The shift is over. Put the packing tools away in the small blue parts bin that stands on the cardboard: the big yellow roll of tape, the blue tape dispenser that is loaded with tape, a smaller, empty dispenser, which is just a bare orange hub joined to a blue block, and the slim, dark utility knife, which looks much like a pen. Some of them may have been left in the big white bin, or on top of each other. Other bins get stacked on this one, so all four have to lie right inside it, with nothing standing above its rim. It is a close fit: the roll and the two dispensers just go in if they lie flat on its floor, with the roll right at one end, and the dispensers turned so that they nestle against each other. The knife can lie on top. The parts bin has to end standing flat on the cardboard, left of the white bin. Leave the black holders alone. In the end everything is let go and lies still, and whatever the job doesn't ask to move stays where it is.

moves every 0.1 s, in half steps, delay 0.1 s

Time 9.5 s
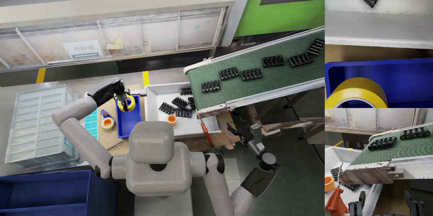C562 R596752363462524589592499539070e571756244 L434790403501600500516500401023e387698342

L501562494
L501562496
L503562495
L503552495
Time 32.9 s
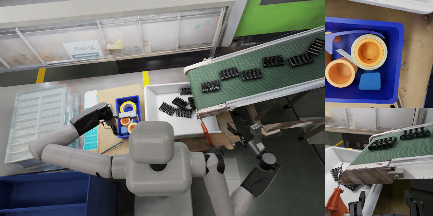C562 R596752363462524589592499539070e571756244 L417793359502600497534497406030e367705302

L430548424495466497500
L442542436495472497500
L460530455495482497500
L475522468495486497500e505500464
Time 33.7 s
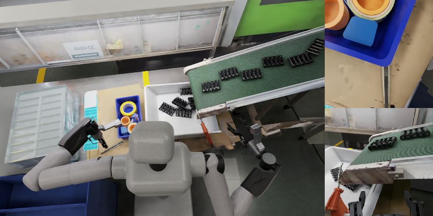C562 R596752363462524589592499539070e571756244 L403803345504600494553493415030e366712280

hold
L516510501502500502509
L532518506505498503509
L548526505507500503506
L553530508507502505500
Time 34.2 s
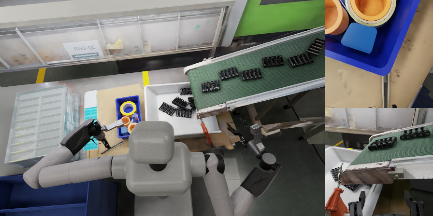C562 R596752363462524589592499539070e571756244 L407805346503600497555496416037e366711283

L539538500503504504500
L520542500
L505540497
L497534496
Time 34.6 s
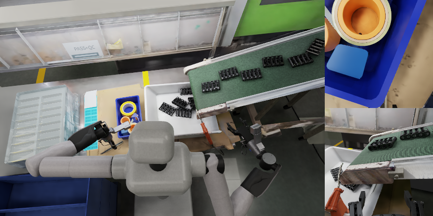C562 R596752363462524589592499539070e571756244 L414813347501600500554500416038e365709294

L497526495
L497518496e501510504
L499510496e500510498
L499506496
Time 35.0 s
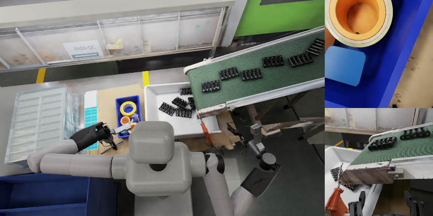C562 R596752363462524589592499539070e571756244 L414817347501600500553500415038e365709297

L497502496
hold
hold
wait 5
L500500500502500502462
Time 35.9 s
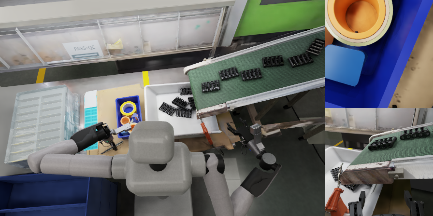C562 R596752363462524589592499539070e571756244 L414817347501600500553499415038e365710297

L500500500502500502462
L503500495500500498475
L502500498500500500483
L500500500500500500483
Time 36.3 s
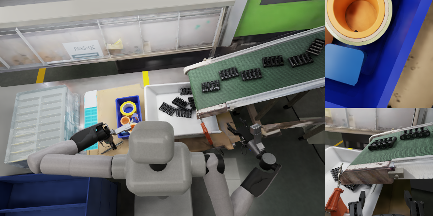C562 R596752363462524589592499539070e571756244 L413817346501600500554500416017e365710296

L500500500500500500483
L500500502
hold
hold
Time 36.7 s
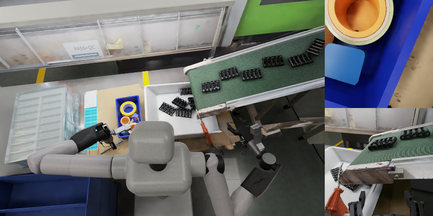C562 R596752363462524589592499539070e571756244 L413817346500600500554500416017e365710296

hold
L502500491
L505498483
L505496474
L503496473
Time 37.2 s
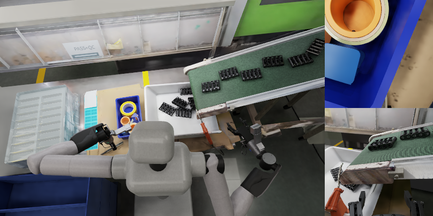C562 R596752363462524589592499539070e571756244 L414817345500600500554500416017e365710294

L503474477496500491490
L503450483492500479490
L501408496491496465490
L499378494489496453490
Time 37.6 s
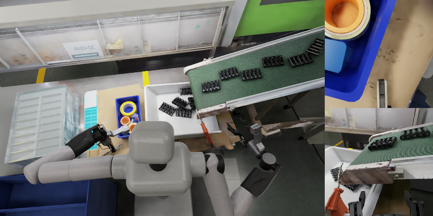C562 R596752363462524589592499539070e571756244 L416810339511599494552489415017e365710285

L502380538498488468490
L504398581506480491490e496490521
L520444618517478515490e486486593
L521486634524478530490
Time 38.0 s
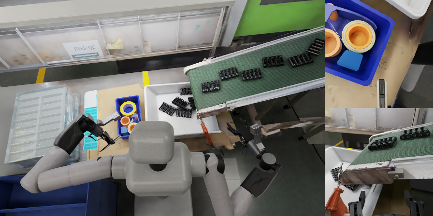C562 R596752363462524589592499539070e571756244 L418789349528596496558480421017e366710279

L517500576512492518490
L507500525503500505490
hold
hold
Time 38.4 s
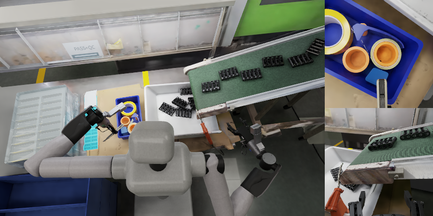C562 R596752363462524589592499539070e571756244 L421788362518598505565492424017e365709293

hold
L504502522498496502490
L509504543497492505490
L517506582496486511490
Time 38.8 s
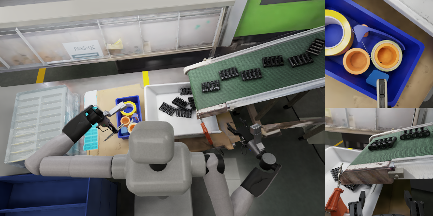C562 R596752363462524589592499539070e571756244 L422789364518598504566491425017e366707298

L517506615497482515490
L521510633497480515490
L528516629496480513490
L529516625496480513490
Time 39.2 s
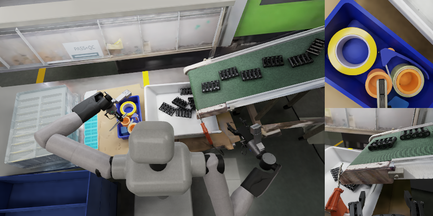C562 R596752363462524589592499539070e571756244 L426791386510599503577494436017e374700323

L530514618496480511490e595480617
L525512601496484509490e590480592
L515510585498488511490
L510506557499490506490
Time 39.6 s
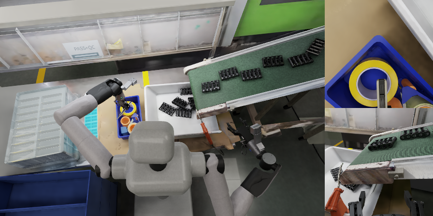C562 R596752363462524589592499539070e571756244 L432793408503600501584498446017e390697344

L508508537499494504490
L502504518e530486518
L501502506e518484509
L495498503
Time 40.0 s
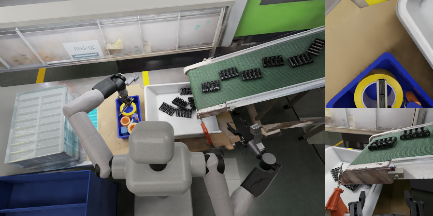C562 R596752363462524589592499539070e571756244 L433794414501600500586499449017e398696350

hold
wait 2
L501514504
L503530505
L504542501
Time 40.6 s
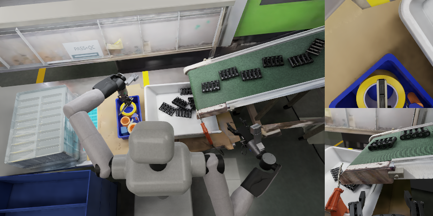C562 R596752363462524589592499539070e571756244 L433795415500600501586500450017e399696351

L504544499498498500490e524504516
L502536498e523498514
L496528499
L498518500
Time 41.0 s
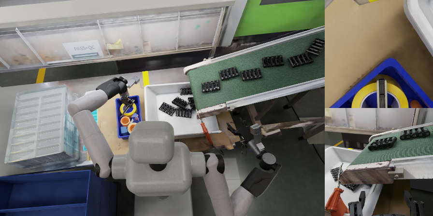C562 R596752363462524589592499539070e571756244 L434803415500600500587500450017e402697353

L500516498
L500508498
L500504498
hold
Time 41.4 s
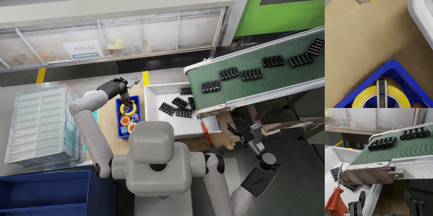C562 R596752363462524589592499539070e571756244 L434805416500600500587500450017e403698354

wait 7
L500502500500500500514
L500502500500500500510
L500500500500500500508
hold
hold
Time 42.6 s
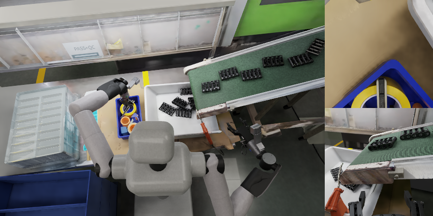C562 R596752363462524589592499539070e571756244 L434805415500600500587500450027e402698354

hold
L500474500
L500450500
L491414494
L482392481
L467410470
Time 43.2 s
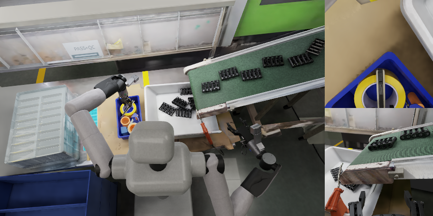C562 R596752363462524589592499539070e571756244 L433794413500600499587500450027e399693351

L457438458
L461464459
L472476473e480474469
L487488488e495480487
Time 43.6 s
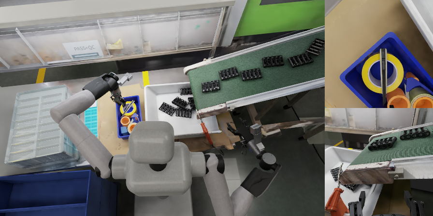C562 R596752363462524589592499539070e571756244 L426783406500600500587500450027e391686342

L493494497
hold
hold
hold
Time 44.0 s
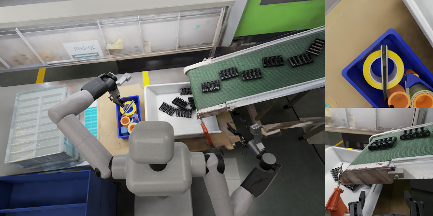C562 R596752363462524589592499539070e571756244 L424782405500600500587500450027e391683340

hold
hold
hold
hold
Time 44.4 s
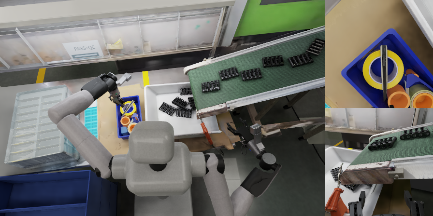C562 R596752363462524589592499539070e571756244 L424782405500600500587500450027e391683340

hold
hold
hold
hold
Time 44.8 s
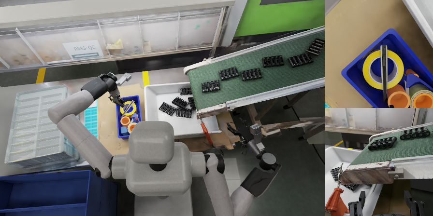C562 R596752363462524589592499539070e571756244 L424782405500600500587500450027e391683340

hold
hold
hold
hold
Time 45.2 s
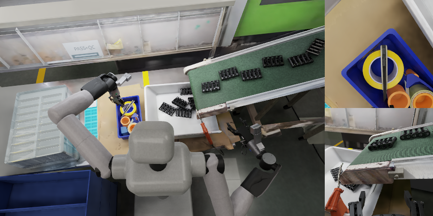C562 R596752363462524589592499539070e571756244 L424782405500600500587500450027e390683340

done
